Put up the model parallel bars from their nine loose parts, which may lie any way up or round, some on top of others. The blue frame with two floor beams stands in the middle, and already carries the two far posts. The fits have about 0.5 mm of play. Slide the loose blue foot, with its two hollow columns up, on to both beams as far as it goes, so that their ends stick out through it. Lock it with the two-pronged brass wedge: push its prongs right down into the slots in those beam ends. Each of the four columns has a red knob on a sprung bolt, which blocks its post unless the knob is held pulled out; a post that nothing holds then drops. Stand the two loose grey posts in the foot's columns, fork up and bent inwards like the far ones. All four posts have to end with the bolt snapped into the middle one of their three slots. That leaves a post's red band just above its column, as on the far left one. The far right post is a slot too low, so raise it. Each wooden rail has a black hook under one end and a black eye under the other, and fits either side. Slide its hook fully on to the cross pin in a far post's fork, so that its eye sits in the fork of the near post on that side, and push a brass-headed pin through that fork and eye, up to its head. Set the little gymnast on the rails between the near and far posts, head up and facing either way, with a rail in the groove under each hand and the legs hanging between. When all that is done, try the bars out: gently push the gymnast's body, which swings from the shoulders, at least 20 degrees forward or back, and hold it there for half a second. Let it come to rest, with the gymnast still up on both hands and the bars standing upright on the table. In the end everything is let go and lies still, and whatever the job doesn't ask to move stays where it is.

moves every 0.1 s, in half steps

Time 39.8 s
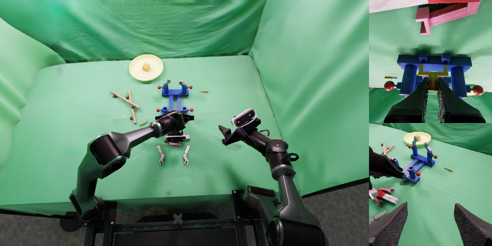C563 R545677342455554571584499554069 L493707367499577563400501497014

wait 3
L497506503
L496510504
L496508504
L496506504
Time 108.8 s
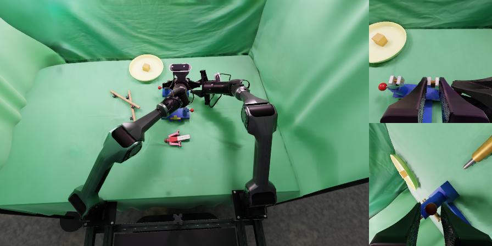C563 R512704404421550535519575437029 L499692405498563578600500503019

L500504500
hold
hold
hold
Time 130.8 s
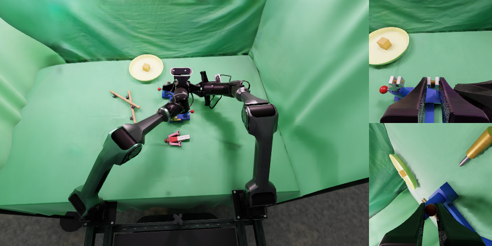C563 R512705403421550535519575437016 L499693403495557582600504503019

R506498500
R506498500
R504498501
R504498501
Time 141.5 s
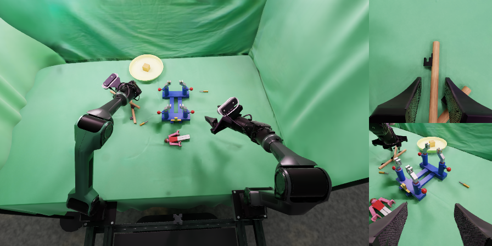C563 R532683357441551563573500568069 L422717397455583532553497584035

L490506513
L492504511
L492504511
L494502511
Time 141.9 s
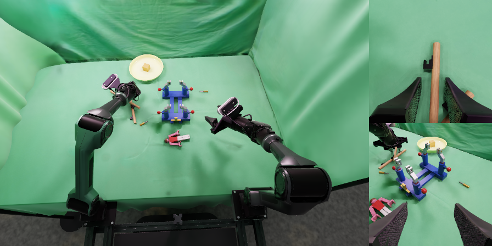C563 R532683357441551563573500568069 L421719398454583532554497584035

L494502509
L496500507
L497502506
L497502506
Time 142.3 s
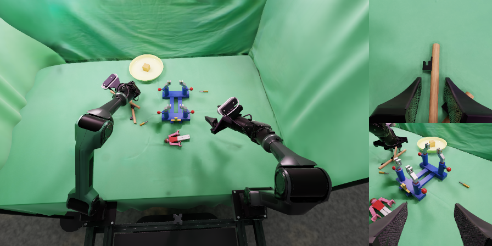C563 R532683357441551563573500568069 L420719398454583533554497584035

L497500506
L499500504
hold
hold
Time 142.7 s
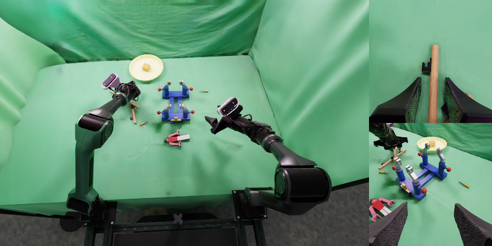C563 R532683357441551563573500568069 L420719399454582533554497584035

L499502501501500499470
L500500500501500499470
L503500500501500499484
L504500499500500500495
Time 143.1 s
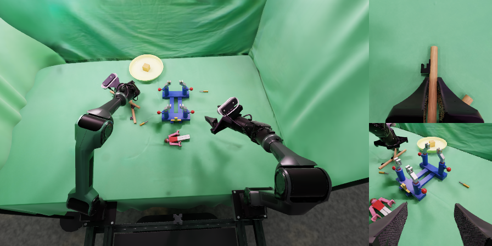C563 R532683357441551563573500568069 L420719399454582534554496584011

L503500497500500500495
L501500499500500500495
hold
hold
L500476494
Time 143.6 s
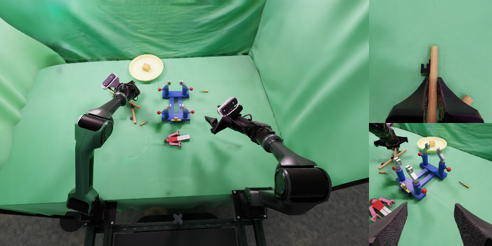C563 R532683357441551563573500568069 L420719399454582534554496584011

L499452493499500501490
L499454496
L500460497
L501468501
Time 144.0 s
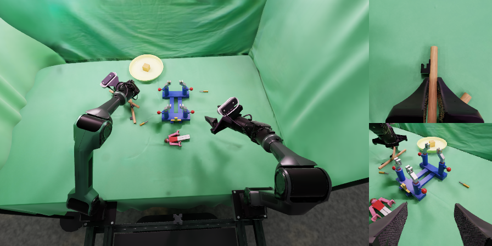C563 R532683357441551563573500568069 L419717398454582533555497584011

L501474501
L501474501
L503474503
L503478503
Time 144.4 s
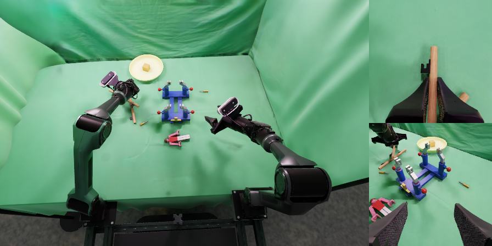C563 R532683357441551563573500568069 L419715399454582533554496584011

L501486501
L503494500
hold
hold
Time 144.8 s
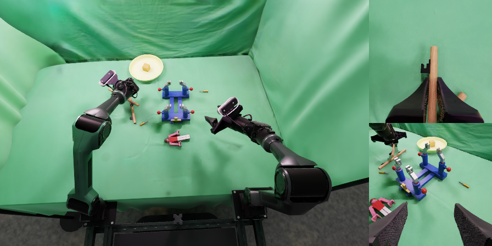C563 R532683357441551563573500568069 L420714399454582534554496584011

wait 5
L526488508507506493490
L551476514515512484490
L589470532528526469490
L615474546536534457490
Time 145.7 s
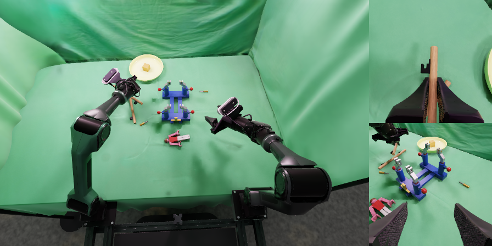C563 R532683357441551563573500568069 L428709402465582544560483579011

L626476549541538447490
L629474543541538445490
L627464533541538442490
L629454526541536442490
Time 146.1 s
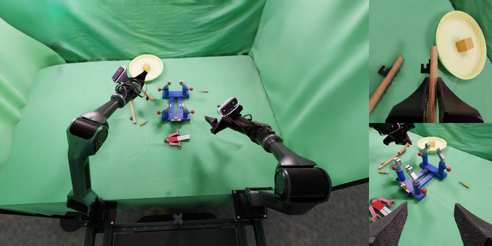C563 R532683357441551563573500568069 L448705409500575566564449558011

L627440513541536439490
L624432502539536438490
L619422488538538436490
L612418478536538435490
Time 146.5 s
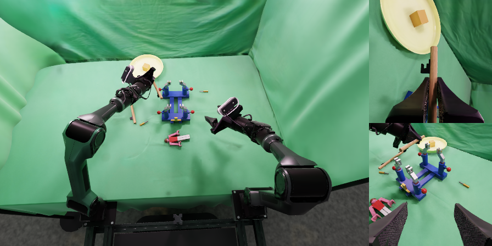C563 R532683357441551563573500568069 L468694409536554576550420533012

L603414464535538433490
L594412453533538432490
L580422441531538429490
L570430434529538428490
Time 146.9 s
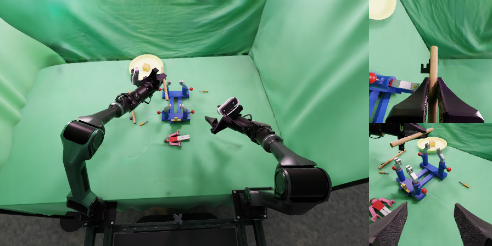C563 R532683357441551563573500568069 L483682402565521573522403509012

L546462439522530435490
L528496446515524445490
L512530465507514462490
L501544479500506475490
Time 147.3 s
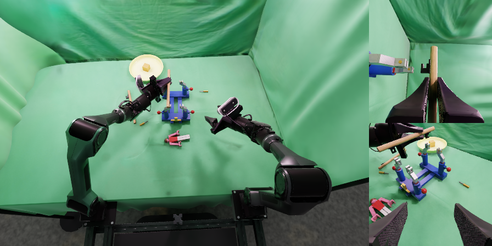C563 R532683357441551563573500568069 L488679395576497565496400500012

L499532490500502486490
L497516494501500493490
L499506496
L499504496
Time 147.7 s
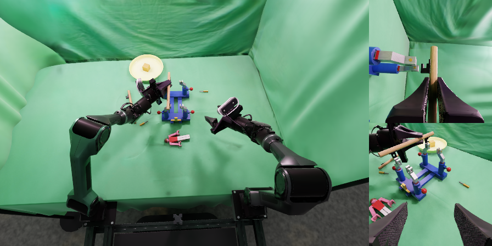C563 R532683357441551563573500568069 L488683395576494565492400501012

L499504496
L499504496
L497504497
L499506499
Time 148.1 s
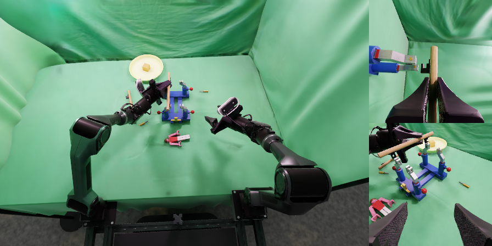C563 R532683357441551563573500568069 L488683394576493565491400500012

L499504499
hold
hold
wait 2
L500500500500498511490
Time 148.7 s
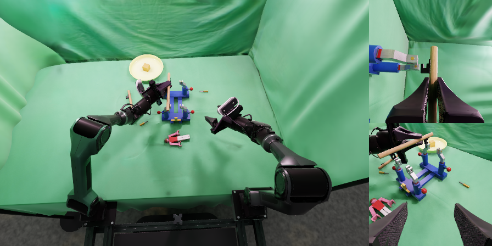C563 R532683357441551563573500568069 L488683394576493565490400500012

L500502500499498524490
L499502501499496535490
L501498499499498538490
L503498497499498541490
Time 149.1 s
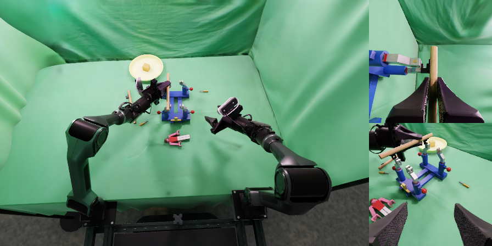C563 R532683357441551563573500568069 L487685394574507567507400502012

L504500499499500541490
L504496499502500530490
L503494500503500517490
L501492501501500507490
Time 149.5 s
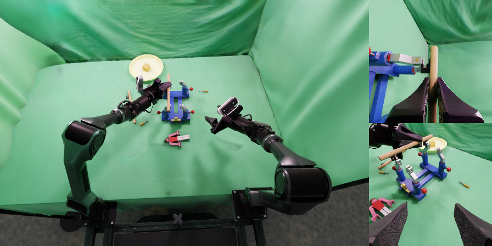C563 R532683357441551563573500568069 L488686394573517566520402502012

L500492503
L500490503
L499490501
L499490501
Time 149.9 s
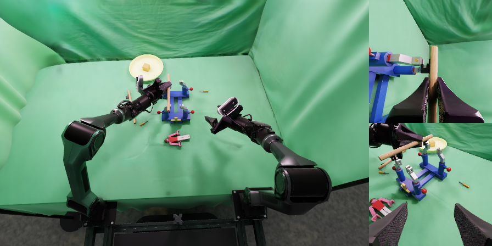C563 R532683357441551563573500568069 L488685394573518566522402502012

L500492500
L501494501
L500496500
hold
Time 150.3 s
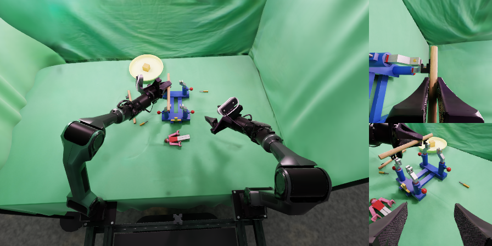C563 R532683357441551563573500568069 L488685394573518566522403502012

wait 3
L500504500
L501510499
L501512499
L501516499503500500490
L501516499
L501516499
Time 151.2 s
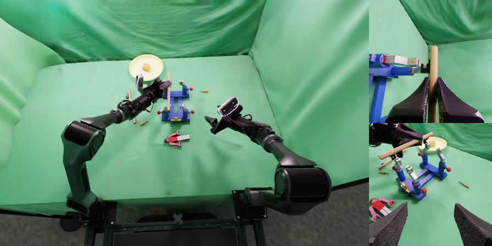C563 R532683357441551563573500568069 L488684394573517566522403500012

L501518499
L501518499
L501518499
L501518499
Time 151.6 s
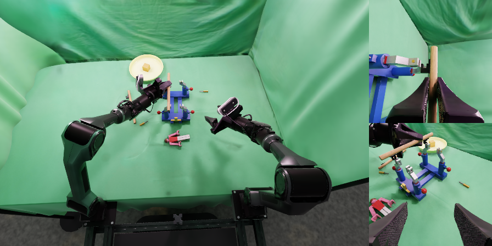C563 R532683357441551563573500568069 L488685394573517567522403500012

L501516499
L501510499
L501504499
hold
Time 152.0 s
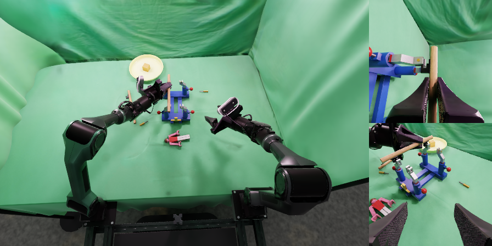C563 R532683357441551563573500568069 L488687394573517567522403501012

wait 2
L497504500
L496508501
L496512501
L496514504
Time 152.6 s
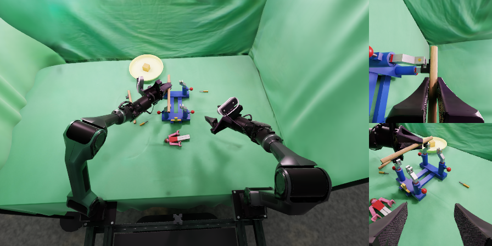C563 R532683357441551563573500568069 L488687394573517566522402501012

L496510504
L496506504
L496502507
L496500513
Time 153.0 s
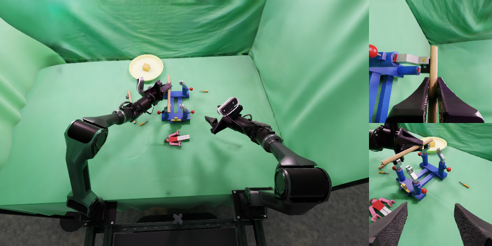C563 R532683357441551563573500568069 L488689394573517566522402501012

L494500511
L496500510
L496500507
L497500506
L497500506
L497500506
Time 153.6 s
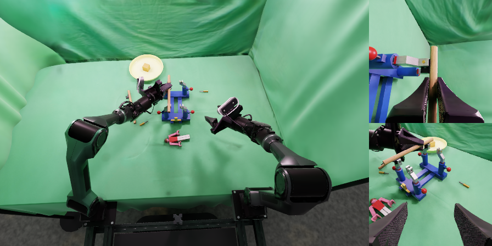C563 R532683357441551563573500568069 L488689395573517566522402501012

L499500504
L497500503
hold
hold
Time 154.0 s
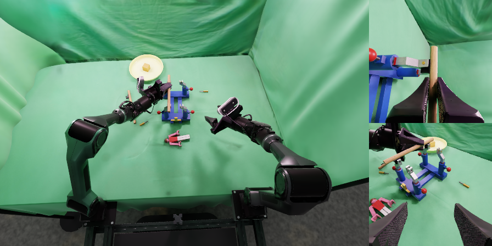C563 R532683357441551563573500568069 L488689395573517566521402501012

hold
L499500507
L499500510
L500500508
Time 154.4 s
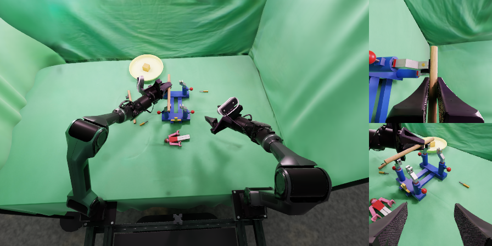C563 R532683357441551563573500568069 L488689396573517566521402501012

L499500504
hold
hold
L500500503499500501522
L500500503499500501522
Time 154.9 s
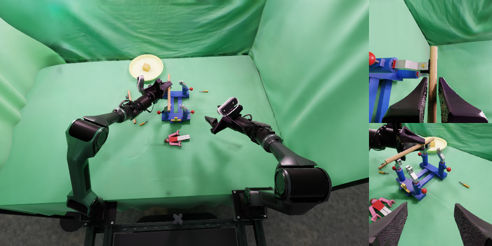C563 R532683357441551563573500568069 L488689396573517566522402501017

L499500501500500500516
hold
hold
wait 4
L494498492
